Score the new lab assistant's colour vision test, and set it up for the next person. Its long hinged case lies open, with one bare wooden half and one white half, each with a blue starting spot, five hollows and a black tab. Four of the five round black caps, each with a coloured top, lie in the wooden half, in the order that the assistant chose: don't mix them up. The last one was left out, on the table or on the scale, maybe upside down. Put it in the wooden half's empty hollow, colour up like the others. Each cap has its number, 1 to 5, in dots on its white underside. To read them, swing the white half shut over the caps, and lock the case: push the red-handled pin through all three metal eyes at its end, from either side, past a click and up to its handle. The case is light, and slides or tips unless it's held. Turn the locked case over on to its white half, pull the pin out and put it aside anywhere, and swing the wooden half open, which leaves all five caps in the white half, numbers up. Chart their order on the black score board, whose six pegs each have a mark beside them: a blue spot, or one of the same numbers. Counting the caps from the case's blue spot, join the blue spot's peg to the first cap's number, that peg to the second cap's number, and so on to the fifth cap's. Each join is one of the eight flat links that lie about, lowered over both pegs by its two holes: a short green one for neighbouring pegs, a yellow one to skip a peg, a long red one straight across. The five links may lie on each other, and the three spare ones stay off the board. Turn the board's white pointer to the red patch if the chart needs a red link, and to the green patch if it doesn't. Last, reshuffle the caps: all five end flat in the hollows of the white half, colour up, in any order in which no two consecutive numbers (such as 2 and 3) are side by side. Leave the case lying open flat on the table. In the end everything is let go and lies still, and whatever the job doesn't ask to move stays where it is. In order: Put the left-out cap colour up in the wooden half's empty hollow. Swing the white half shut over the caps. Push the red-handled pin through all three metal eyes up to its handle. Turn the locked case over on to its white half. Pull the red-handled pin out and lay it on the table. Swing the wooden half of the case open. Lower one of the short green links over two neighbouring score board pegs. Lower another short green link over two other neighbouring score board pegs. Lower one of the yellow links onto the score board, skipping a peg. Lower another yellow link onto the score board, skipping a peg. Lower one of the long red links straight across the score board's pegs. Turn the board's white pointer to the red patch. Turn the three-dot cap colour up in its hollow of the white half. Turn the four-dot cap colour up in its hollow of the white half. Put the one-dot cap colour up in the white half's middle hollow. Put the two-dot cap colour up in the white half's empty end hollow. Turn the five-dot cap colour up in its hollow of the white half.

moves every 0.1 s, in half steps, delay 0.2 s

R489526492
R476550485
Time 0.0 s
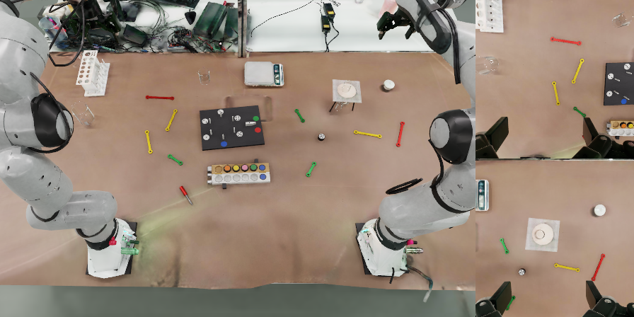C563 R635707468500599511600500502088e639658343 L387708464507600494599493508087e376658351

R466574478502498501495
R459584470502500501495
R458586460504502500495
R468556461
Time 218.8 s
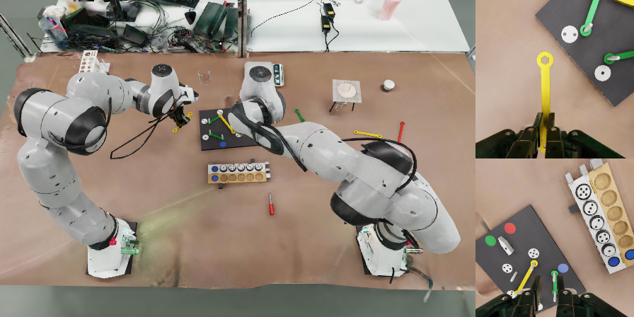C563 R504779425487599511459504409023e579682322 L439801442501600501579500438009e396663356

L598508551496554503491
L597508553498554504491
L597510553498554504491
L594510553498556504491
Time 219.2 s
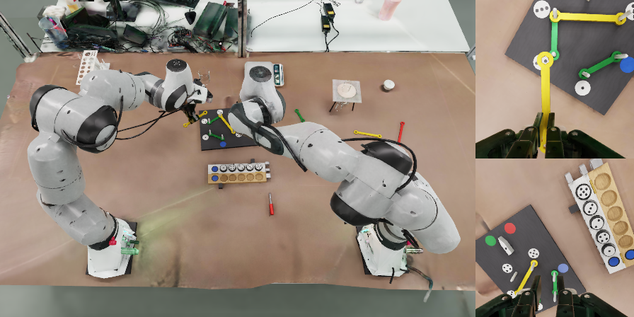C563 R504779425487599511459504409023e579682322 L452800446501600501558500419009e401667360

L594510553497556505491
L587516554497552505491
L577522551499546506491e534560561
L564526549499540506491e529558556
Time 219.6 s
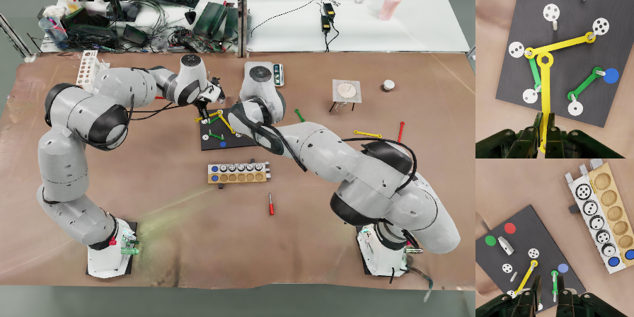C563 R504779425487599511459504409023e579682322 L465800451502600500533500406009e406671365

L542524540501526507491
L525530534501516507491
L516534526501510507491
L511536522500508504491
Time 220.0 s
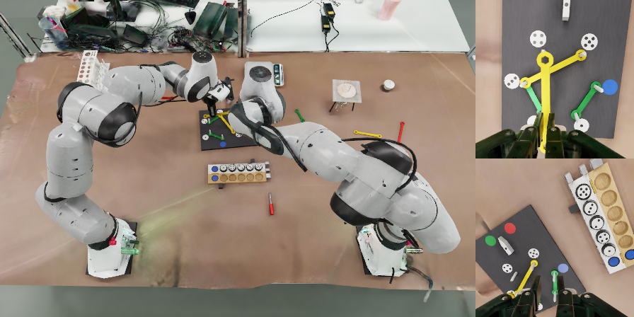C563 R504779425487599511459504409023e579682322 L474801455502600500515499401009e409676370

L510536519500506504491
L511534522502506505491
L513532523503506504491
L515532524503506504491
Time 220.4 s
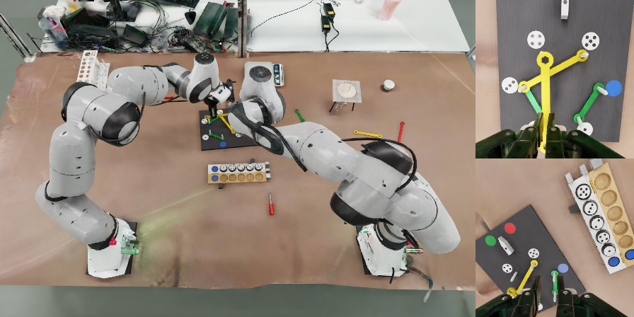C563 R504779425487599511459504409023e579682322 L474805455502600499513498401009e410679372

L515532524503506504491
L513526523503504504491
L513520523503504504491
L511516522504502505491
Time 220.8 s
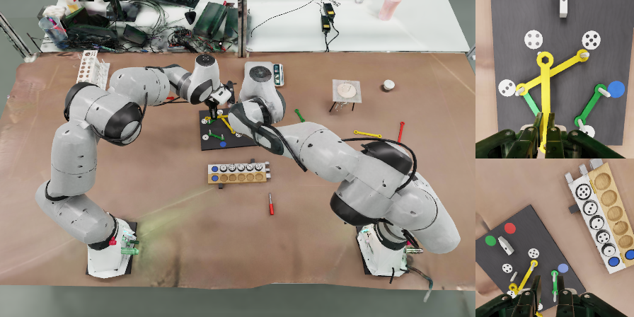C563 R504779425487599511459504409023e579682322 L475807455501600498511498401009e411680373

L511514522504502505491
L509514521
L509514521
L510514519
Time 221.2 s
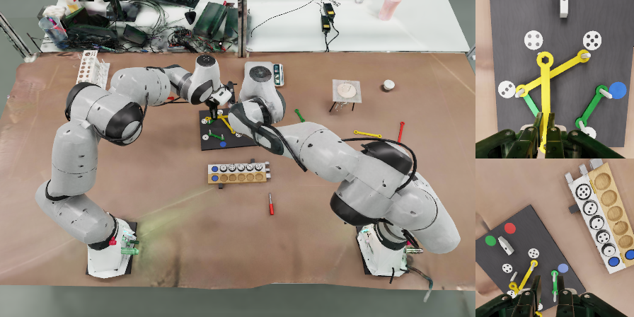C563 R504779425487599511459504409023e579682322 L475808456501600499511498401009e411681373

L509512514
L505506507
hold
L496496498
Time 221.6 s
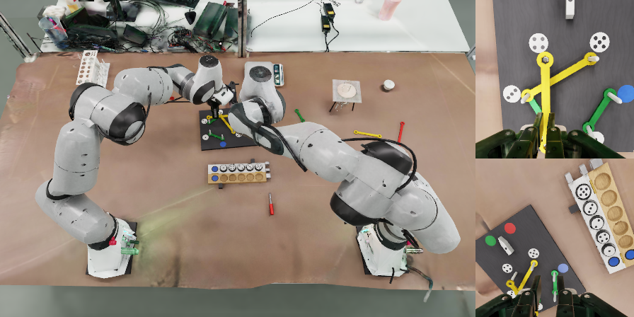C563 R504779425487599511459504409023e579682322 L476810458500600500509500400009e413683375

L496494495
L494494495
L495494493
L495494493
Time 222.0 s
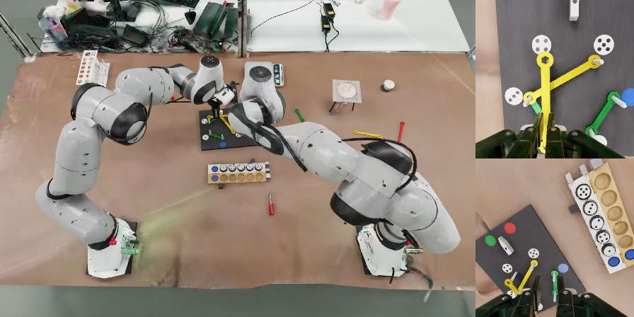C563 R504779425487599511459504409023e579682322 L477810459500600500510501401009e413684375

L497494494
L497494494
L497494496
L497496496
L497498496
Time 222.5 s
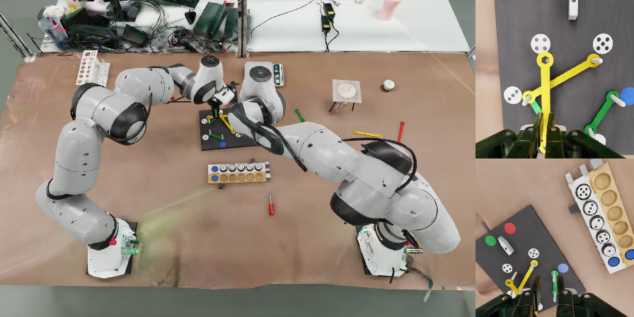C563 R504779425487599511459504409023e579682322 L477810458499600500510500401009e413684375

L497500496
L497502496
L497502496
L497502496
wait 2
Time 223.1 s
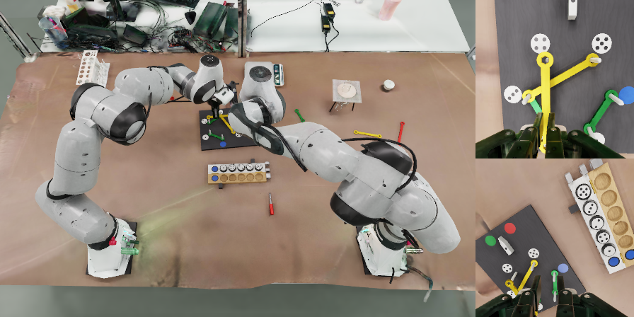C563 R504779425487599511459504409023e579682322 L476810458499600500510500401009e413683375

hold
hold
hold
hold
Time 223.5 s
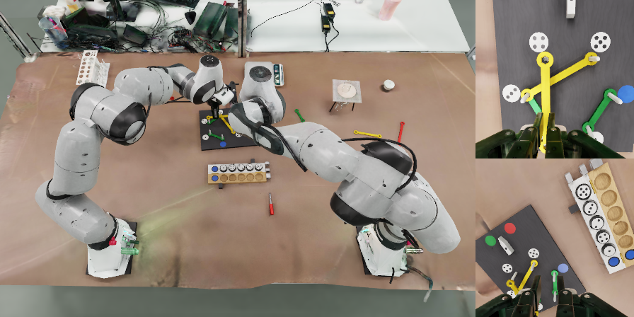C563 R504779425487599511459504409023e579682322 L476810458499600500510500401009e413683375

hold
hold
L504500502
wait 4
L502506501
L502512501
L501518503
L500516500
L500514500
L501512503
L503510504
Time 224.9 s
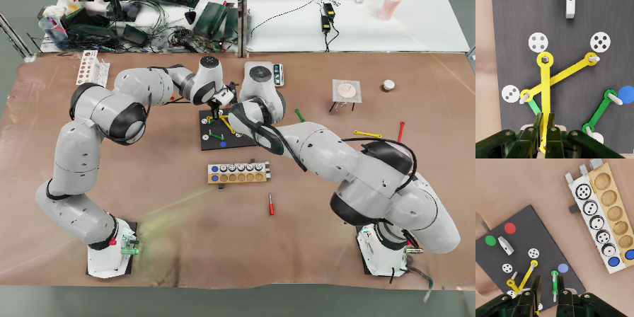C563 R504779425487599511459504409023e579682322 L476810457500600500510500401009e413683375

L503510504
L503508504
L503508504
L503508504
L503508504
L503508504
L503504504
L501502503
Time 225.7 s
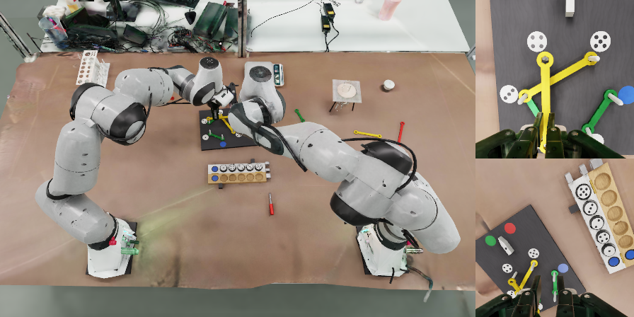C563 R504779425487599511459504409023e579682322 L476811457500600500510500401009e413683375

L501502503
hold
hold
hold
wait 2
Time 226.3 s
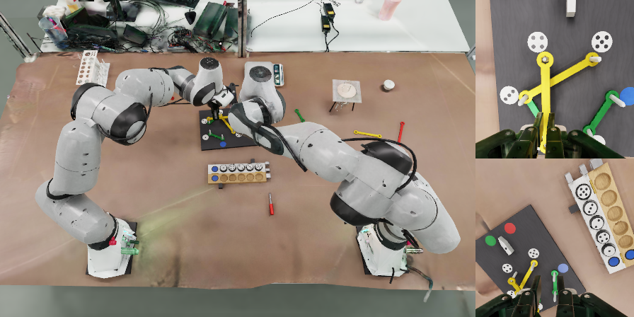C563 R504779425487599511459504409023e579682322 L476812458500600500510500401009e413684375

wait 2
L501504503
L503514504
L503520504
L503524504
L503524504
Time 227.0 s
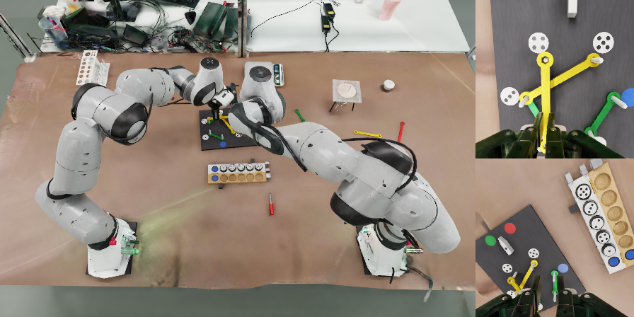C563 R504779425487599511459504409023e579682322 L476813458500600500510500401009e413684376

L503522504
L501514503
L501508503
L501504503
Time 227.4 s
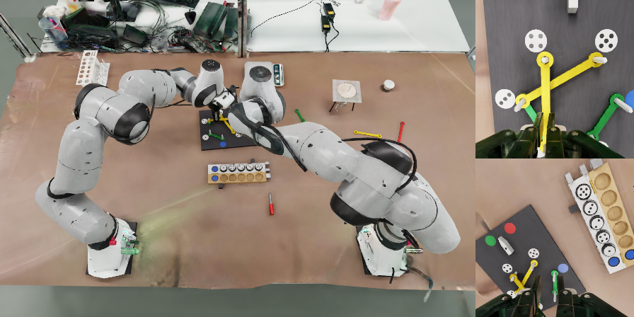C563 R504779425487599511459504409023e579682322 L476816458499600499510499401009e414686377

hold
L501502503502502496514
L501502503502502496513
L500502500501502498513
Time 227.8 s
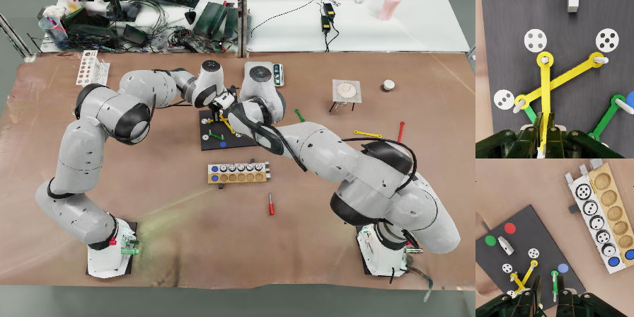C563 R504779425487599511459504409023e579682322 L476817458499600499510499401009e414687377

L499502497501502498505
L499502497
L498502495
L498500495
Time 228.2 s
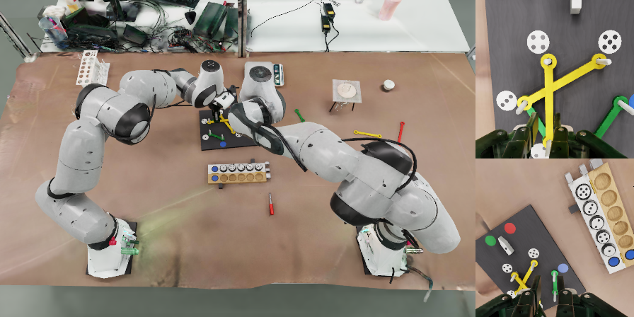C563 R504779425487599511459504409023e579682322 L477817459500600500510500401022e414687377

L498500495
L497498496
L499496497
L499496497
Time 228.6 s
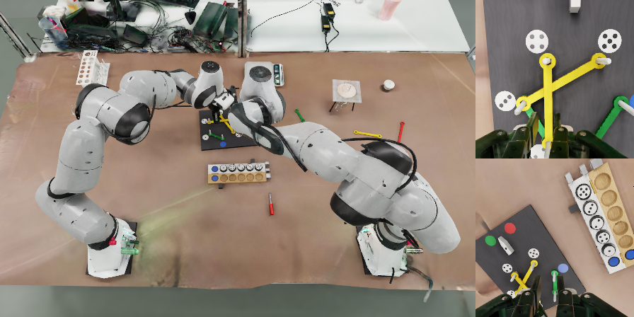C563 R504779425487599511459504409023e579682322 L477817458500600500510500400022e414687377

L499482497
L499468497
L496430500
L492396498
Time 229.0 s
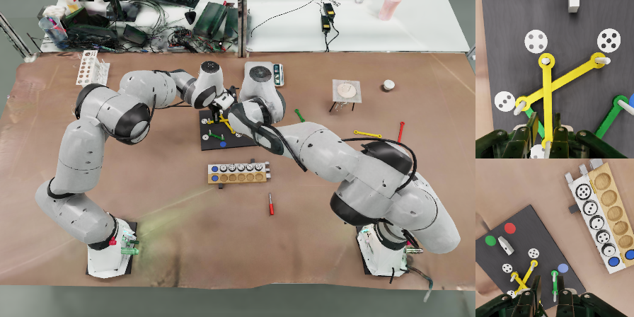C563 R504779425487599511459504409023e579682322 L477817458500600500509500400022e414686377

L464402508
L438424520497502501500
L416452526
L405482531496504503500
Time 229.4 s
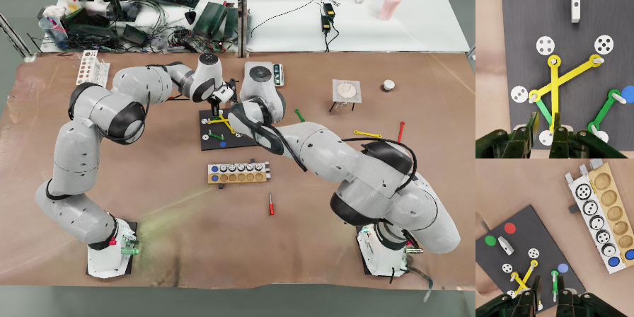C563 R504779425487599511459504409023e579682322 L476806461501600502509502400022e411682375

L405498531495504502500
L409502532495504502500
L438500520
L442498520497502501505
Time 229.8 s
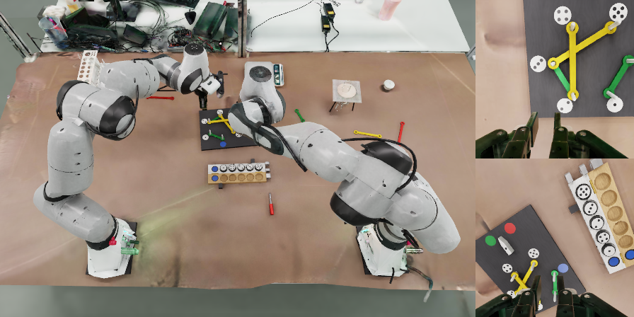C563 R504779425487599511459504409023e579682322 L462803467500600501506501400022e406679375

L441496523498504499505
L429498528
L442496524
L438498528498502499500
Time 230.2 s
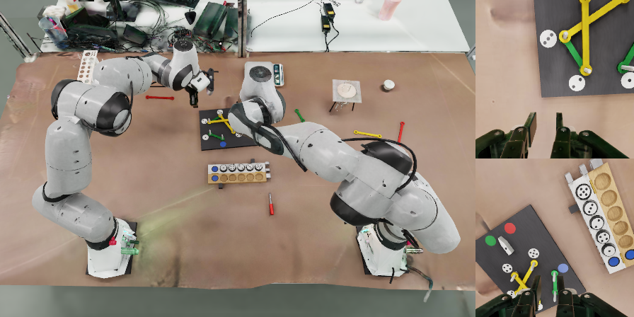C563 R504779425487599511459504409023e579682322 L452803472500600501504501400027e402679377

L437498530
L430498535498504499500
L447498529
L442500533
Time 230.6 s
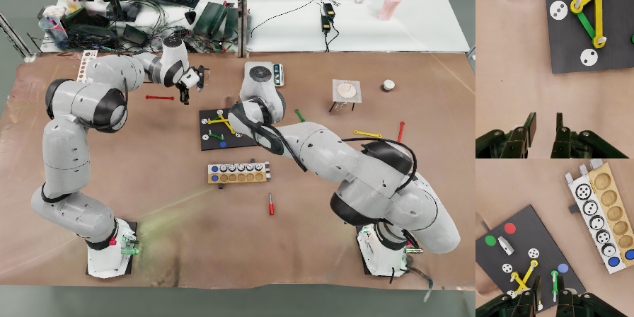C563 R504779425487599511459504409023e579682322 L441804477499600501501501400027e398679379

L442500537499502497500
L434502544499504497500
L450502539
L448504543497502496505e478520525
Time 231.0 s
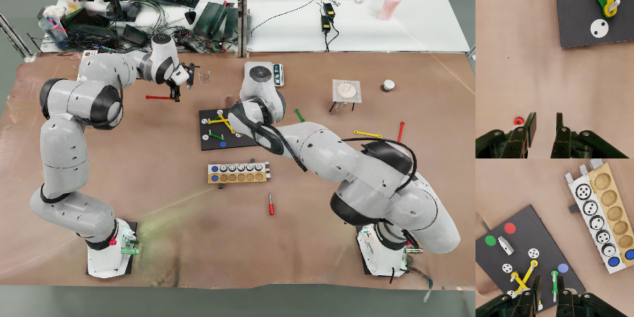C563 R504779425487599511459504409023e579682322 L430804481498600501499501400027e395679380

L445506548497502496505
L438510554497502496505
L455510544
L455518544497502496500
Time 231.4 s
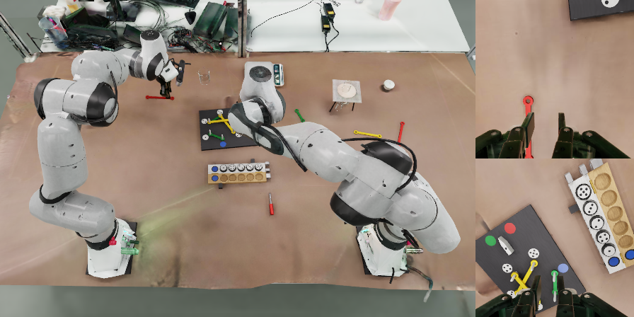C563 R504779425487599511459504409023e579682322 L419803486499600501497501400032e391680382

L461522540
L461524540495502497500
L464522540
L476518533
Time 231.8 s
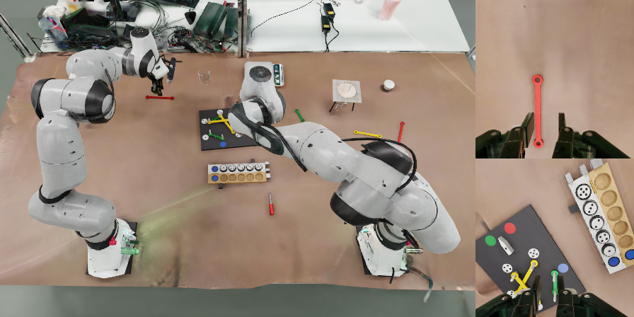C563 R504779425487599511459504409023e579682322 L410805491499600502495502400032e388682385

L492524525497500496500
L502526517
L509528514
L510528516
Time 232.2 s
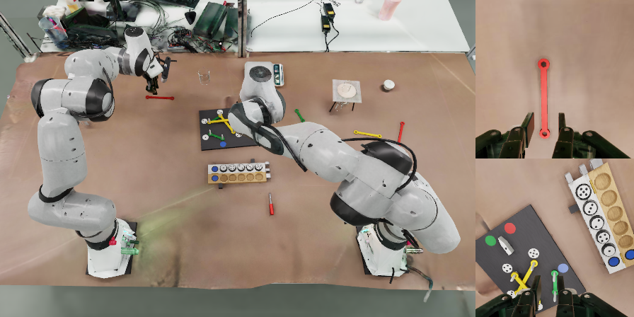C563 R504779425487599511459504409023e579682322 L404808494498600501494501400032e386685388

L509526518
L508526520
L508524520
L506522519
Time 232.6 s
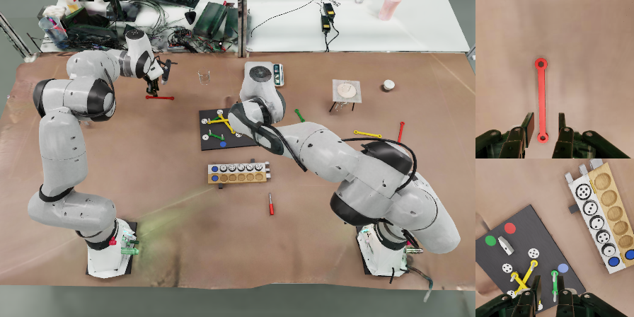C563 R504779425487599511459504409023e579682322 L404811494498600501494501400032e386687389

L508516520
L509512518
L509506518
L510506516
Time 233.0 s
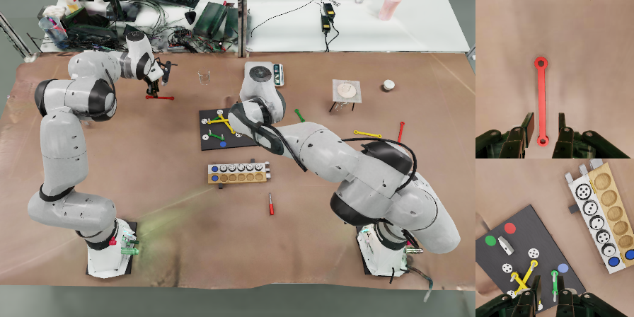C563 R504779425487599511459504409023e579682322 L403813494498600501494500400032e386688390

L510504516
L510506514
L509506514
L507506508
